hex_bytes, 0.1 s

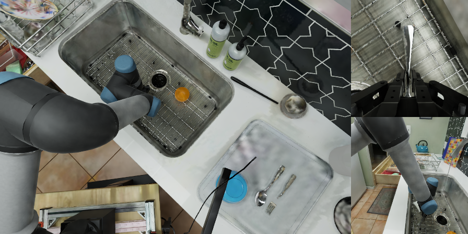R -183 1006 328, 3 99 -14, -97 0 -26, 10. Camera 1055, 0 98 22, 100 0 0

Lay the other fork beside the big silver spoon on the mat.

8397CA73F801802817FEF
